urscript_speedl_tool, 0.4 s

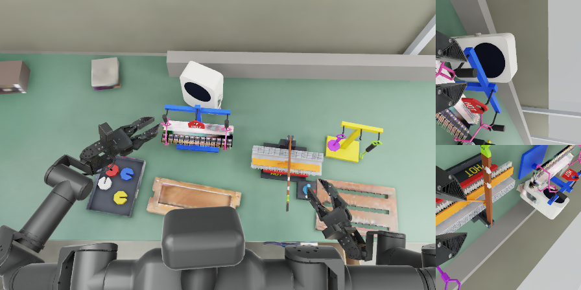R 355 1123 319, -38 21 90, 64 -64 42, 46. L -208 1055 516, 75 20 63, 65 -2 -76, 31. Camera 1278, 1 92 38, 100 -1 0

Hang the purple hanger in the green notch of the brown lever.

speedl(in_tool([-0.031, 0.124, 0.063, -0.35, -0.47, 0.78]), a=5) # right
rq_move(146) # right
speedl(in_tool([0.000, 0.000, 0.000, 0.00, 0.00, 0.00]), a=5) # left
rq_move(180) # left
